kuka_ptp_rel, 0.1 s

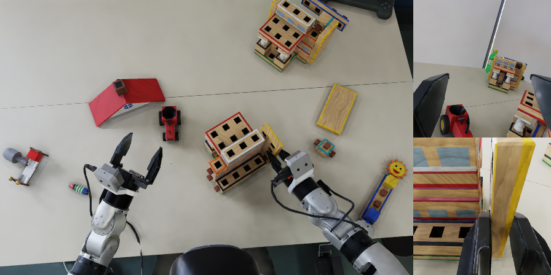R joints -3 -70 30 -17 59 -7 -2, 307 -162 80, 84 46 -28, 47 -88 0, 16. L joints -2 47 -16 -19 -58 -17 -9, 318 124 174, 84 -48 25, -54 -80 26, 75. Camera 69 12 950, 31 -2 -95, -8 -100 0

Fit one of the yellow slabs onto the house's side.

R: PTP_REL {A1 -0.58, A2 0.48, A3 0.25, A4 0.22, A5 -0.25, A6 0.51, A7 -0.05}
R: GRIP(0.0)
L: GRIP(76.7)
